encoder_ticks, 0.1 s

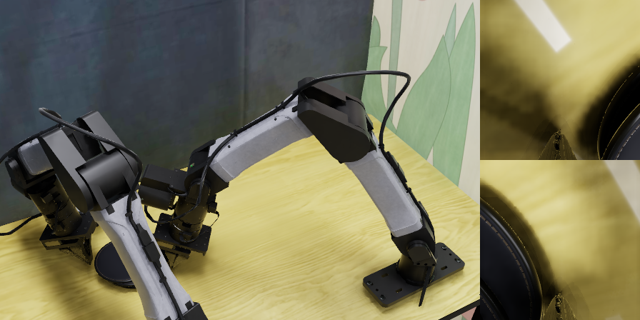R joints 56 123 84 -35 0 91, 257 153 13, 16 23 -96, -56 -78 -28, 0. L joints 15 126 90 -67 10 51, 346 296 14, -19 -23 -96, -55 -78 29, 0. Camera -488 415 905, 68 -37 -63, -48 -88 0
2690,3448,3007,1654,2050,3086,0,2223,3487,3076,1281,2159,2632,0

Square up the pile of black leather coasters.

2693,3470,3024,1656,2051,3089,0,2206,3455,3028,1299,2169,2609,0
